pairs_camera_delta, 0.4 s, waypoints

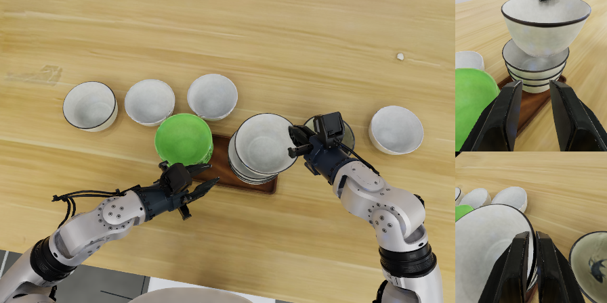R 120 -39 574, -41 -55 73, 91 -23 33, 6. L -32 41 576, 79 -35 50, 53 80 -28, 24. Camera 693, 0 -32 -95

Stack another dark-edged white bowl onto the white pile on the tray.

R: position x=-13 y=-4 z=+7 rotation rx=+0.0 ry=-0.4 rz=-1.6 grip=-6 | L: position x=+0 y=+0 z=+1 rotation rx=+0.1 ry=-0.1 rz=-0.1 grip=+1
